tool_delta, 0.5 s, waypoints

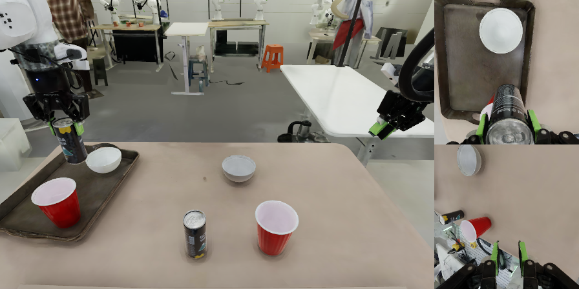R 414 317 543, -53 84 -9, 83 54 13, 30. L -379 324 549, 0 100 0, 100 0 0, 53. Camera 569, 0 55 83, 100 -1 0

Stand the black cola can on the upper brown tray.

R500500500500500500501 L534398589500500500460
